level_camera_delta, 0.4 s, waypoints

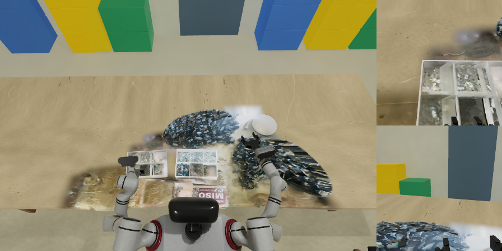R 333 1136 625, -27 25 93, 96 -3 29, 63. L -307 1230 459, -9 87 49, 99 5 9, 27. Camera 1317, -1 85 53, 100 1 0

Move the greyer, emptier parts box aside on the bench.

L494557539520502502499
